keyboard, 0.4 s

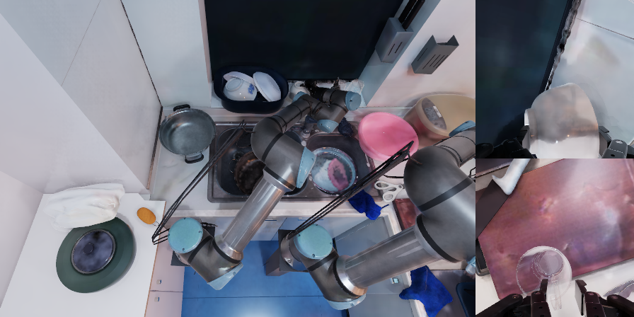R 922 899 353, 7 100 -4, -95 8 29, 36. L 351 938 911, -45 56 69, 31 83 -47, 76. Camera 1004, 1 87 48, 100 -1 0

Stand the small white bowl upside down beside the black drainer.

L> a1 f4 x41
